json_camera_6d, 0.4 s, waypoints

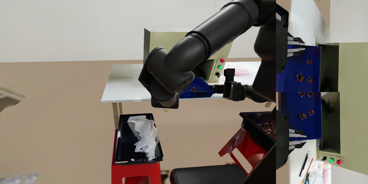R 526 -36 894, -4 -16 99, 100 -3 4, 13. L 149 -20 872, -10 -16 98, 99 -6 9, 13. Camera 495, 0 -86 -51
{"right": {"position": [0.526, -0.036, 0.894], "rotation": [-0.023, -0.986, -0.164, 0.999, -0.030, 0.038], "gripper": 0.013}, "left": {"position": [0.149, -0.020, 0.872], "rotation": [-0.041, -0.985, -0.169, 0.994, -0.057, 0.089], "gripper": 0.013}}

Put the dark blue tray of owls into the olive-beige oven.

{"right": {"position": [0.545, -0.118, 1.027], "rotation": [-0.016, -0.984, -0.177, 0.999, -0.023, 0.038], "gripper": 0.000}, "left": {"position": [0.167, -0.103, 1.003], "rotation": [-0.039, -0.982, -0.187, 0.994, -0.057, 0.093], "gripper": 0.000}}
